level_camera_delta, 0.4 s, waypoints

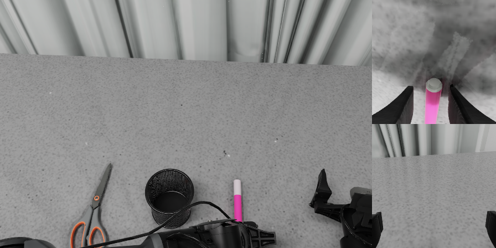R 321 580 266, 20 23 95, 98 0 -20, 99. L 103 642 179, 28 90 33, -96 28 5, 31. Camera 669, 0 82 57, 100 0 0

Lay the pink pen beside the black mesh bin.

R500500500500500500501 L498485499501500497501
